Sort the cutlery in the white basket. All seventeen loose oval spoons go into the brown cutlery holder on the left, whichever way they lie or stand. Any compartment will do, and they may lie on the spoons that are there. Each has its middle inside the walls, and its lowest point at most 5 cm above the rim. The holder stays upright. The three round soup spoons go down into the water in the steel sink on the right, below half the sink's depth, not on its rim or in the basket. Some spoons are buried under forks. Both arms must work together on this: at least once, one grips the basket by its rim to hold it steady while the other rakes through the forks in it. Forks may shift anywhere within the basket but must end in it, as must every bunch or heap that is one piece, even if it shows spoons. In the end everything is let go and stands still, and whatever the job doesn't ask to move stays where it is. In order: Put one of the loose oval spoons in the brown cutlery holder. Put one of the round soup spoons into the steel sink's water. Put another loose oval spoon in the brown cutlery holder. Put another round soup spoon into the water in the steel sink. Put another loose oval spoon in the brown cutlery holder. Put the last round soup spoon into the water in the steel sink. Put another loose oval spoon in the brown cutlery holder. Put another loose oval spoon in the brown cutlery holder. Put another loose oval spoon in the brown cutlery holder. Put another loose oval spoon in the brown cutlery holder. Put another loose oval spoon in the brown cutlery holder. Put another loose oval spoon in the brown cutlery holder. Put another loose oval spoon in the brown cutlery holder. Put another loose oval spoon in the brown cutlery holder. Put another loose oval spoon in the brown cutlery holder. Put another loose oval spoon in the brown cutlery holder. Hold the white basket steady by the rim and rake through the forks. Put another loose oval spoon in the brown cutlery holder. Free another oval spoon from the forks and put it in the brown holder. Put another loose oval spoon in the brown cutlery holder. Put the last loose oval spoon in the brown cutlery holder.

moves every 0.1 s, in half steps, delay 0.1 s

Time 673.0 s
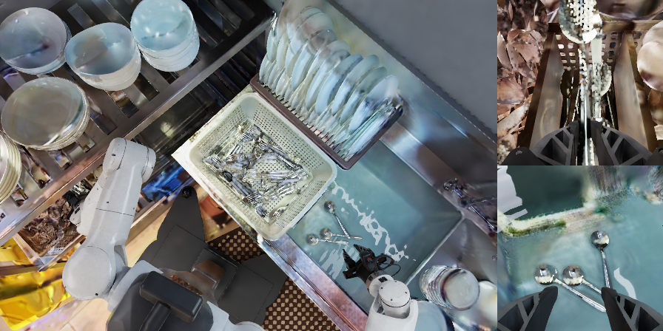C578 R587799241476581554591500540041e560712151 L340818291448575540564503577010e420715301

L500512500
L497504501
hold
hold
L498500499499500502514
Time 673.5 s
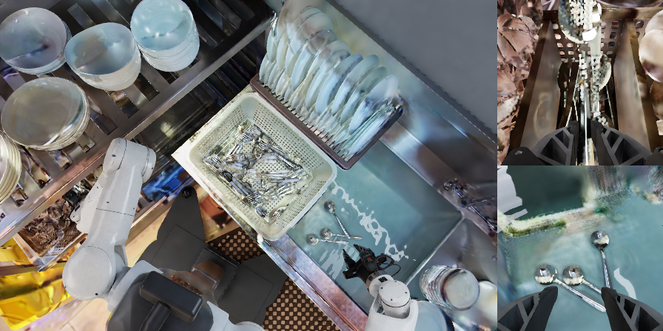C578 R587799241476581554591500540041e560712151 L340819291449577538563504577010e420715301

L498500499499500502513
L499500502500500500510
hold
hold
hold
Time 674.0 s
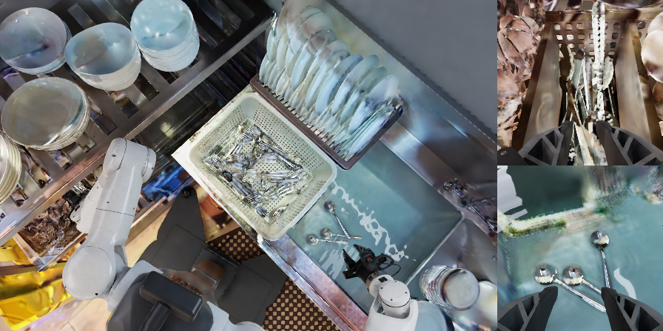C578 R587799241476581554591500540041e560712151 L339819291448577538563504578021e421714301

L511472493507498511500
L523444482514496522500
L550424470514492528500
L563410470514488534500
L591430486505488523506
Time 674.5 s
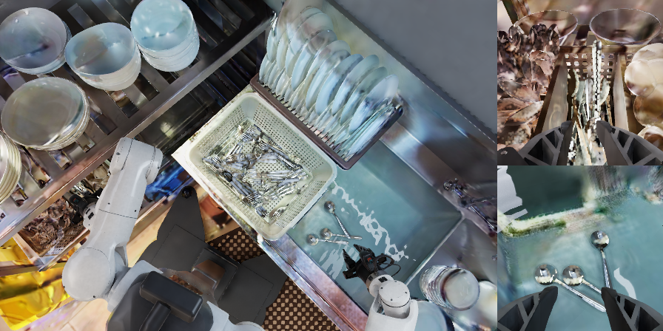C578 R587799241476581554591500540041e560712151 L345806288433561542558507581021e428708298

L613450498499490510506e594406447
L625462517497496501509e588400433
L626470519494498498506
L625470523501496492507
L626468528504496487505
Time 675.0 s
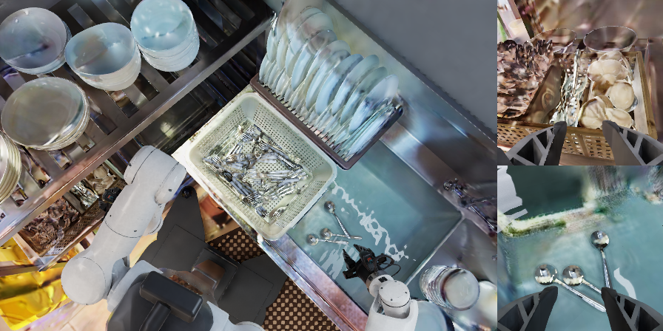C578 R587799241476581554591500540041e560712151 L377794289426558535550512586034e446682283

L623458524508490482505e509404423
L623454524511486479500e500408420
L614448524515480473500
L609444522518474470500
L604442518521472469500e470432427
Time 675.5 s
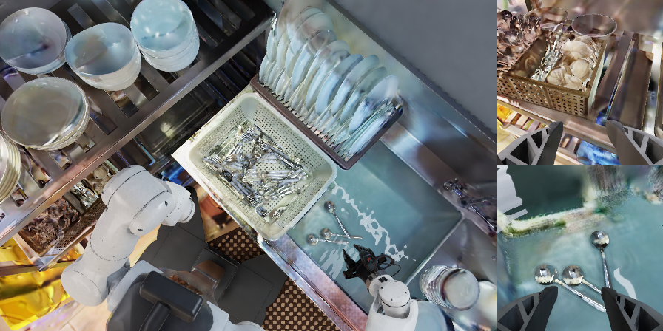C578 R587799241476581554591500540041e560712151 L407781294433568530536494593038e444660266

L601444519522474467500e479444423
L599442519521476469500
L597442518519474468500
L597446520519474468500
L597450524519474468500e500484445
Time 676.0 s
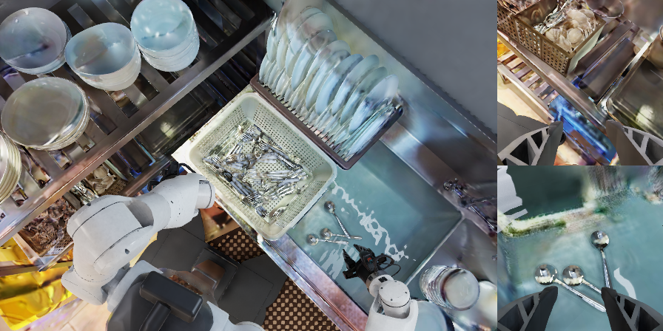C578 R587799241476581554591500540041e560712151 L432767297448581528506471596038e438649251

L594462534521474469500e514496458
L595472545521474469500
L589490555519474468500
L590502566521474469500
L584518575520472471500e530530544
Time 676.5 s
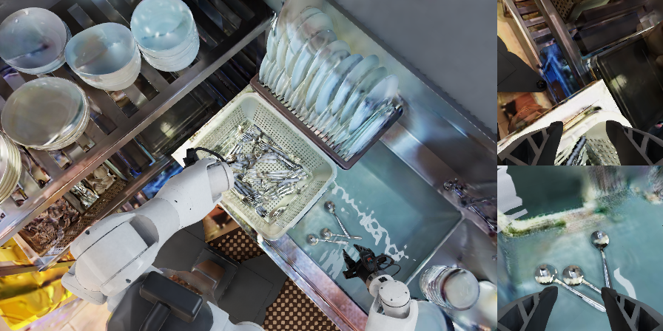C578 R587799241476581554591500540041e560712151 L453762307463588531476459588038e442649245

L586528584518472470500e521534568
L583538585517472470500
L584538588518474470500
L573544577517478474500e514550572
L562550567514480477500e497550583
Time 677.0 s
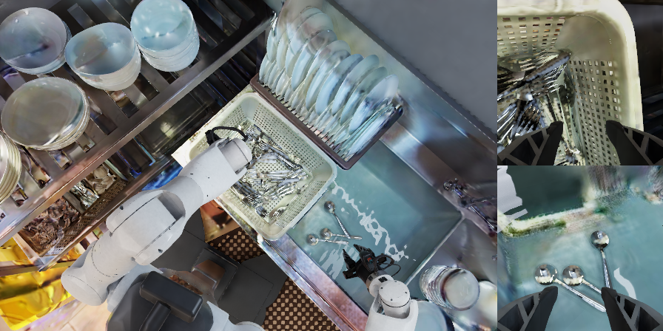C578 R587799241476581554591500540041e560712151 L476771331479589541442455568038e450660259

L536558531504488487500
L515558505
L503534499e492518531
L499512497e483506524
L503500499
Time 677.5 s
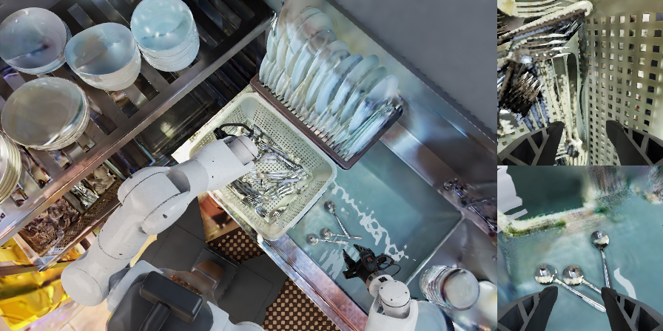C578 R587799241476581554591500540041e560712151 L481781335482589541436458564038e450668270

hold
hold
hold
L494520504500500500474
L489540509500500500474
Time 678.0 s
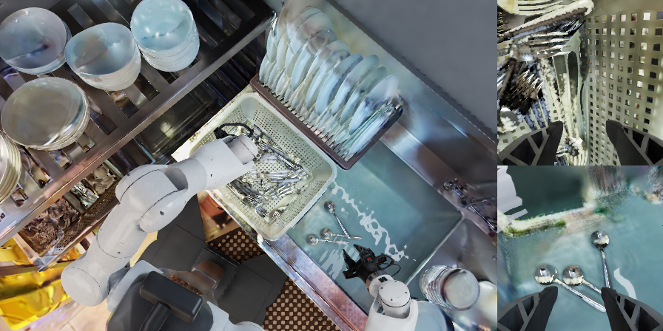C578 R587799241476581554591500540041e560712151 L481783335483589542436458564027e449669272

L484548511500500500486e486530542
L485548514e480532546
L489548513
L490548516
L492530516
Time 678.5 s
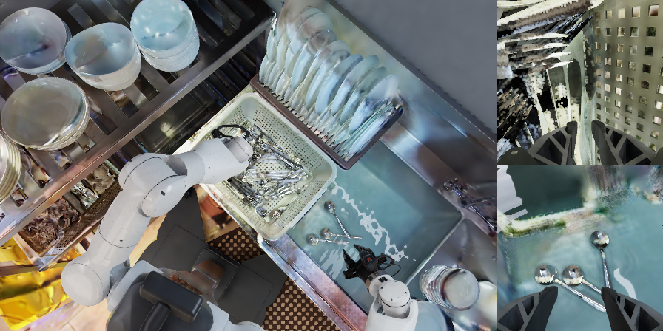C578 R587799241476581554591500540041e560712151 L478795338483589542436458564013e447675279

L495516509
L500508506e488512517
L496510505e485512518
L499512502
L500512500
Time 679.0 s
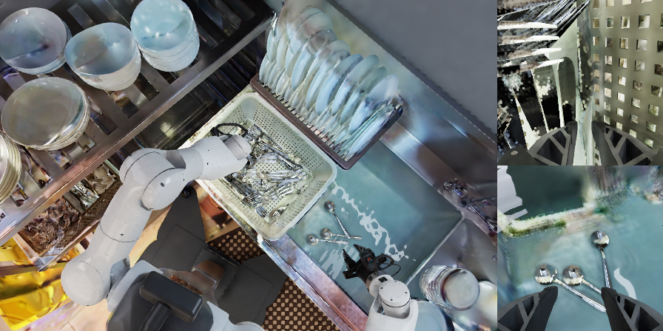C578 R587799241476581554591500540041e560712151 L476798340483589542436457564013e446679283

L500506500500500500487
L498504499498500499487
hold
hold
hold
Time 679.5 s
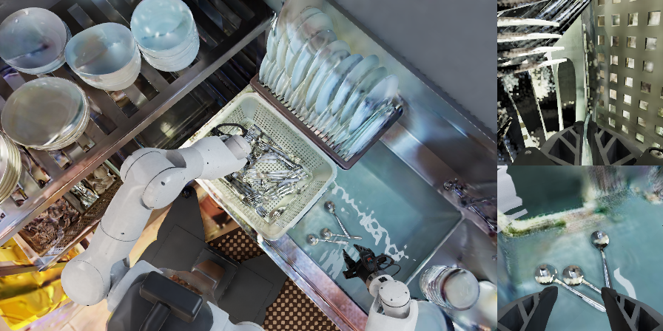C578 R587799241476581554591500540041e560712151 L477799341483589542436458564002e446679283

hold
L497482497
L495462496
L486460487
L475472473
L468480464
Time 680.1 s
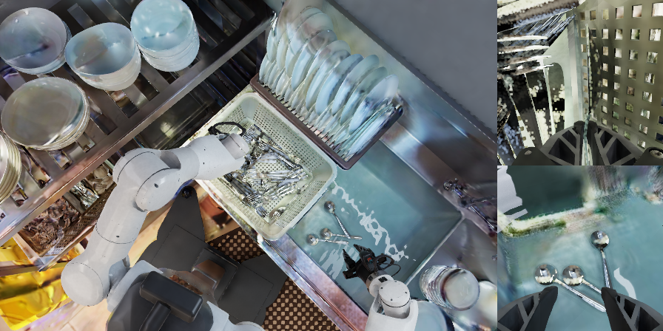C578 R587799241476581554591500540041e560712151 L474793339483589542436458564002e444674281

L468482464
L480478477
L494472492e480480497
L502450501e473472491
L502432501
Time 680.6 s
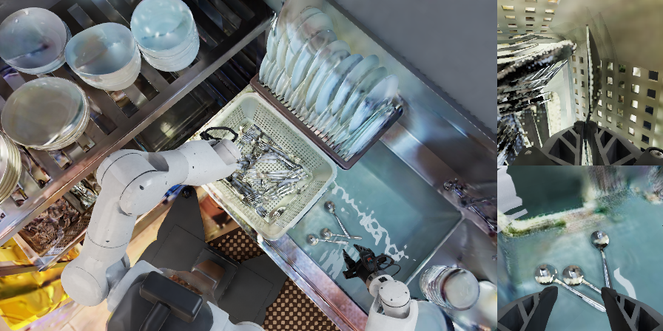C578 R587799241476581554591500540041e560712151 L469785333483590541436458564002e438665277

L511416491499510504498
L518410479494522506498
L527420471491532508498
L530436468489536509498
L529450465488534511498
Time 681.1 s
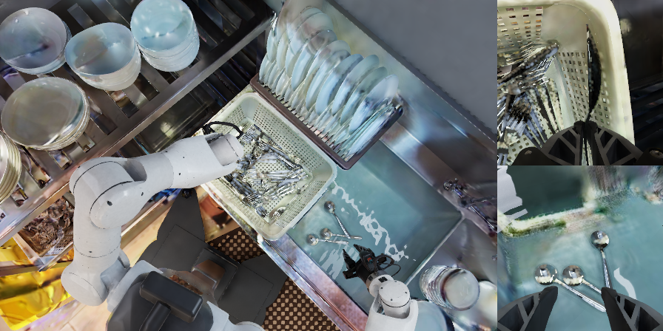C578 R587799241476581554591500540041e560712151 L473766328485591538455460579002e431656272

L527452471490530509498
L523460480492524506498
L520470486495518503498
L511484493497508501498e506490483
L505494497e513490479
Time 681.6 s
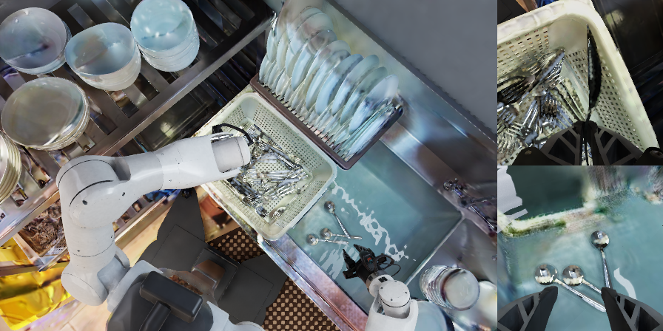C578 R587799241476581554591500540041e560712151 L478758322486593533473464589002e426654272

L503494505
L503496505
L503496503
L501498503
L502498501
hold
L504498501
L504498501
L490496492497512501498
L479494482492524504498
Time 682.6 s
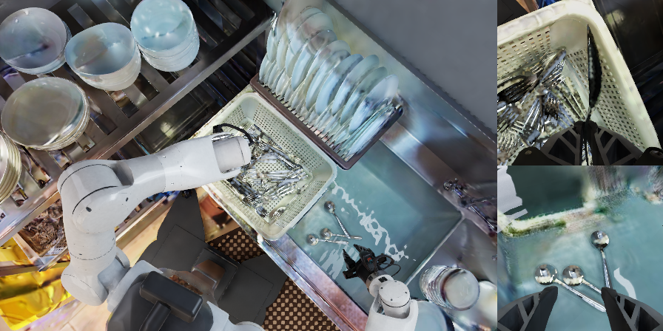C578 R587799241476581554591500540041e560712151 L477757322487593534476464590002e425653270

L464494469485532506498
L462494462483538507498e449486495
L458496461483540507498e463478477
L456492466486540510498
L455494466484538509498
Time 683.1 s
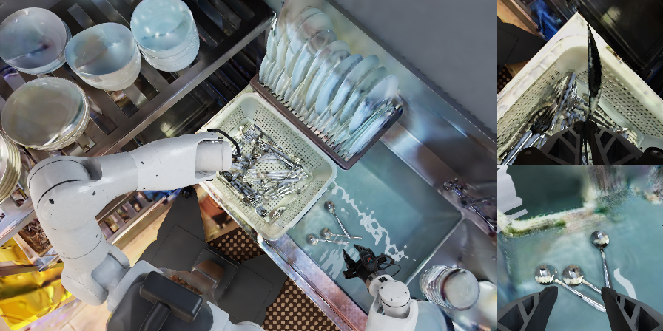C578 R587799241476581554591500540041e560712151 L467755314490596524511477597002e413650270

L457494464483540507498e481476464
L457492464483540507498e484476459
L454492468486540510498
L450498466486538510498
L443502462485538512498
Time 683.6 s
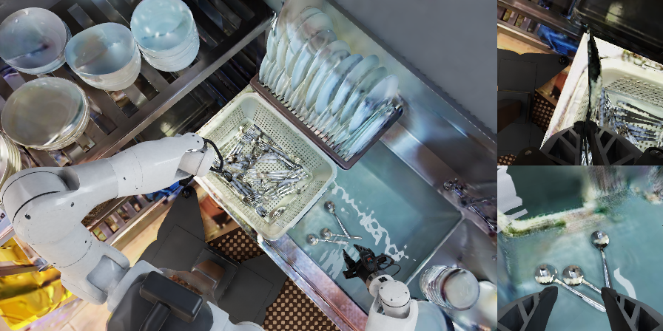C578 R587799241476581554591500540041e560712151 L455754305489598514547493588002e407647264

L422520463492532523498
L402538465499526529498
L393556468506516534498
L393564474513506536498
L394570477515500537498
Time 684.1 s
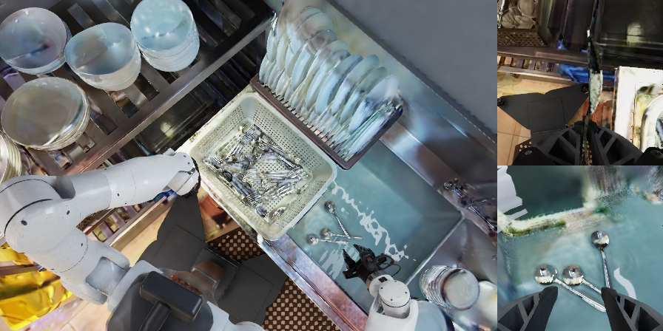C578 R587799241476581554591500540041e560712151 L431764298467593519562506578002e409647263

L393572479517496537498
L393570479517496537498
L393570479517496537498e595556555
L390566476517496537498e602576562
L388556477519498538498
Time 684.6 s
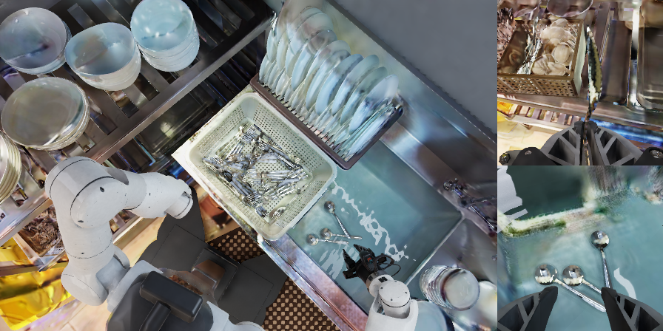C578 R587799241476581554591500540041e560712151 L404782295439572532555510583002e428659274

L389536471519496538498
L389520465518494540498e612608519
L394494469523496539498e627604481
L397478467524496536498
L397464467525500534498
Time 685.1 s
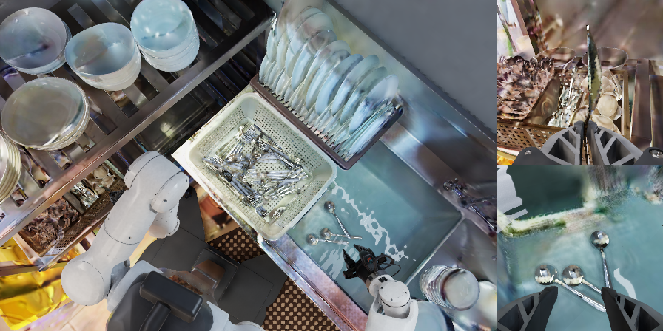C578 R587799241476581554591500540041e560712151 L378786287419543539547510588002e450683281

L397458467525504532498
L403470488520514522498
L409484507514520513498e476620534
L422492518509522505498e444596555
L432500519504522499498
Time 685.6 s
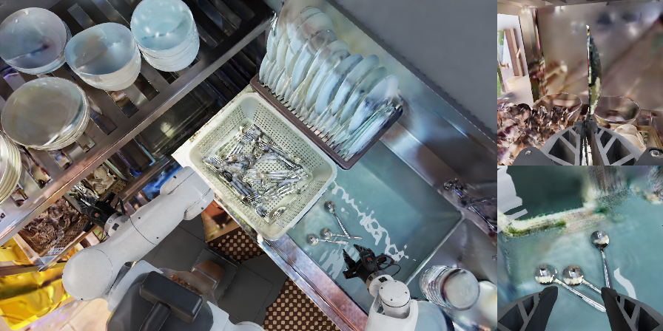C578 R587799241476581554591500540041e560712151 L352779285419519555556502583002e458714281

L452512522497518495498
L465520518492514491498e452536530
L479528518489510484498e456510531
L482534511486504480498
L487536513484502480498
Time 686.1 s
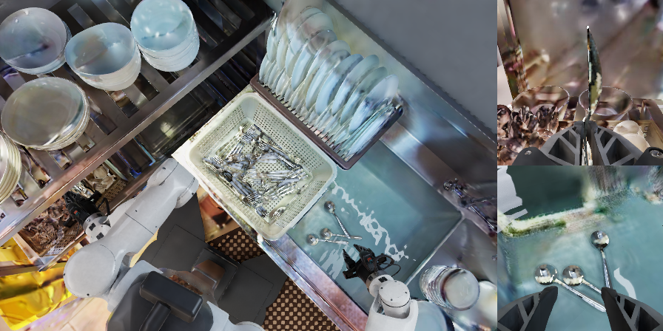C578 R587799241476581554591500540041e560712151 L343786290429533562566501575002e447724289

L485540514480500478498
L487536514482498479498
L489530515485496482498
L491528514488496485498
L491524514490496486498
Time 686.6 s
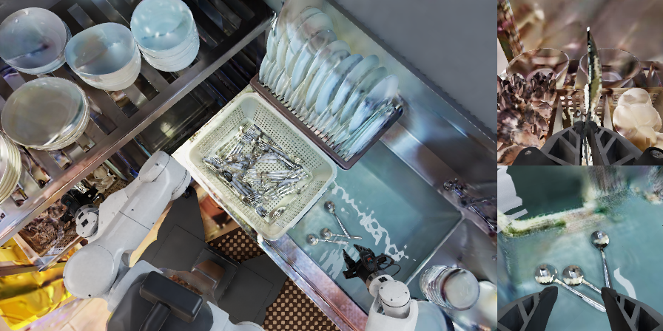C578 R587799241476581554591500540041e560712151 L340796292435555553565503576002e442721292

L494522513491496489498
L494516513492498491498
L497516509492500491498
L497512509494498492498
L499512510496498492498
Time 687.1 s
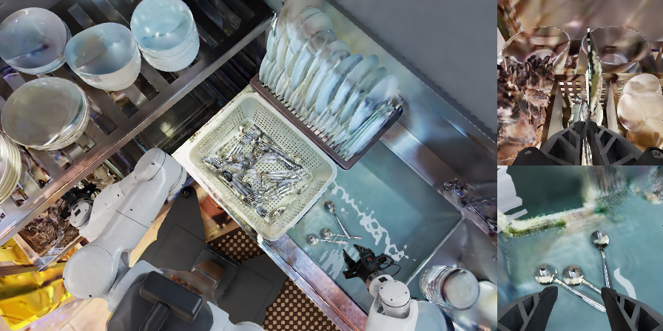C578 R587799241476581554591500540041e560712151 L338801294439565546563504577002e440719294

L497510509497498495498
L498506506
L503502505
hold
hold
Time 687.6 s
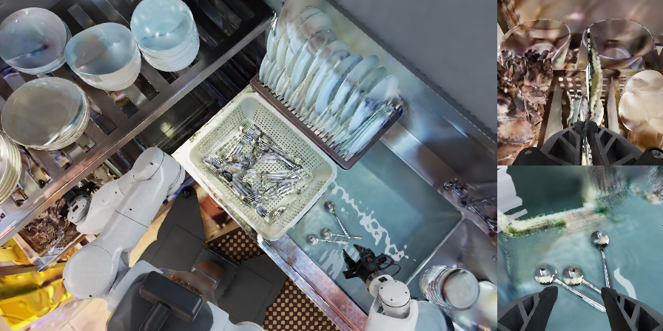C578 R587799241476581554591500540041e560712151 L338802295440567545563504578002e439718294

L501500503501500498519
L501500503501500498519
L501500503500500500514
hold
hold
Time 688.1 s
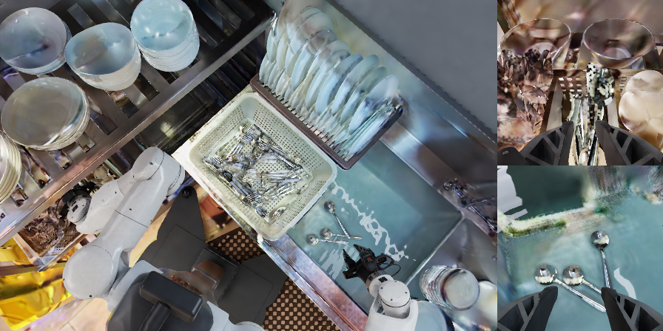C578 R587799241476581554591500540041e560712151 L338802294440567544562504578020e439718294

hold
hold
L522496480506496508500
L539492458509492518500
L573492447502488520500
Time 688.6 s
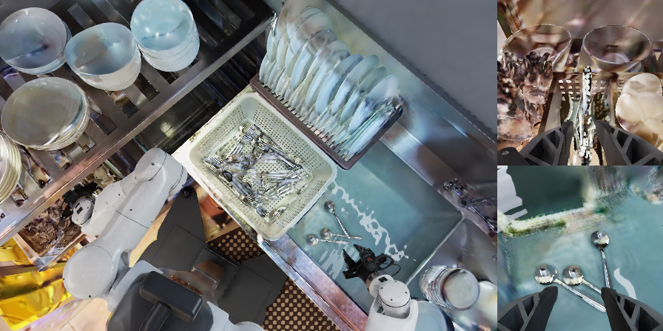C578 R587799241476581554591500540041e560712151 L342801291435560546560505580020e444714291

L594486458500486519500
L611482489497490509508
L611480508494494500508e525372464
L613474521497498497510e499370472
L613476517496496494506
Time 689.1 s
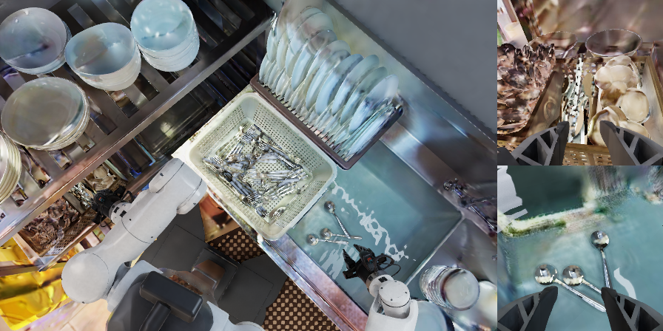C578 R587799241476581554591500540041e560712151 L368796288426556537552512585030e456695281

L603480520497500495507
L594484523499502496505e479430480
L573488514499502496505e466448501
L558492511
L530496504
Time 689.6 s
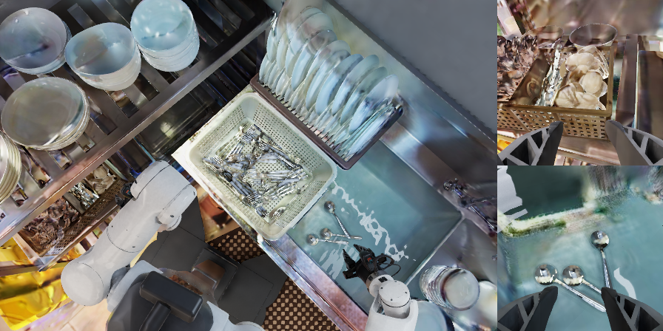C578 R587799241476581554591500540041e560712151 L389791292427558536552513585039e453677275

L511500504
hold
hold
hold
hold
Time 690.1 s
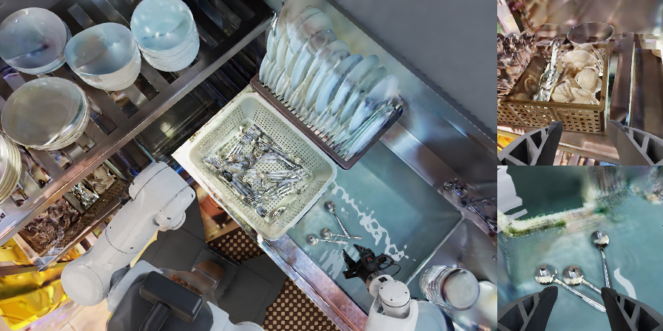C578 R587799241476581554591500540040e560712151 L390791292428559536552512585039e453676274

hold
hold
hold
hold
hold
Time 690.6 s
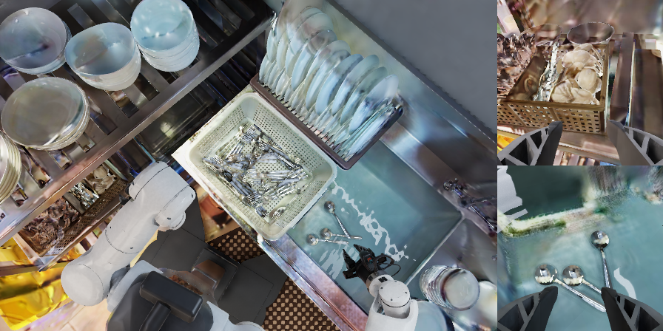C578 R587799241476581554591500540040e560712151 L390791292428559536552512585039e453676274

hold
hold
hold
hold
hold
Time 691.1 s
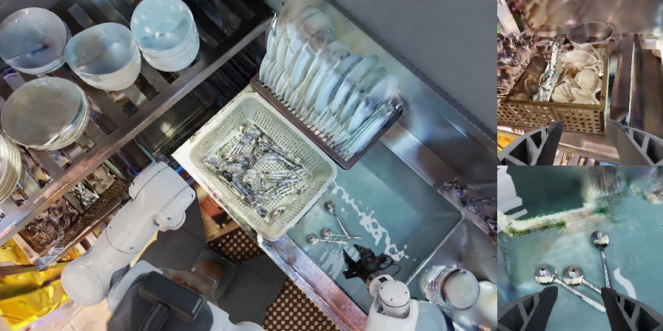C578 R587799241476581554591500540040e560712151 L390791292428559536552512585039e453676274

done
